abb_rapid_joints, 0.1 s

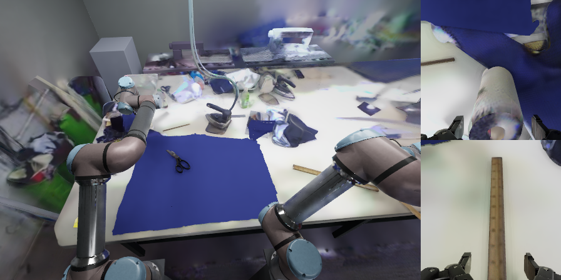R joints 18 -58 86 -96 -71 40, 381 -780 71, 20 43 -88, 91 -42 0, 70. L joints 88 -35 40 -115 -87 -8, 930 409 167, 36 3 -93, -11 99 -1, 87. Camera -103 14 969, 67 -4 -74, -8 -100 -2
T_ROB_R: MoveAbsJ [18.0,-58.0,86.5,-96.4,-71.1,39.9], vmax, fine, tool0;
T_ROB_R: g_MoveTo 69.9;
T_ROB_L: MoveAbsJ [87.6,-35.3,40.2,-115.0,-86.9,-7.5], vmax, fine, tool0;
T_ROB_L: g_MoveTo 86.8;

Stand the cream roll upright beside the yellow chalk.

T_ROB_L: MoveAbsJ [87.6,-35.3,41.0,-115.8,-87.0,-7.5], vmax, fine, tool0;
T_ROB_L: g_MoveTo 87.6;
